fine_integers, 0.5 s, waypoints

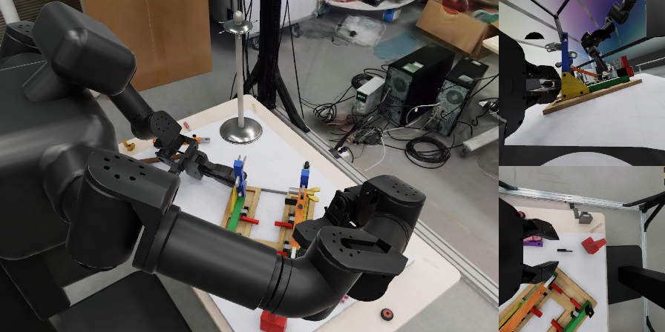R 376 -262 81, -26 0 -97, 4 100 -1, 59. L 421 110 64, 51 -86 -5, 20 18 -96, 22. Camera -52 -630 977, 40 59 -70, 83 -56 0
37631,-26155,8138,-550,-28776,27,5917,42056,11007,6381,-2585,19402,-17112,2159

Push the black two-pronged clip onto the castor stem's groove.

36605,-26360,2059,-643,-28761,-95,4380,42071,11017,6386,-2580,19400,-17102,0
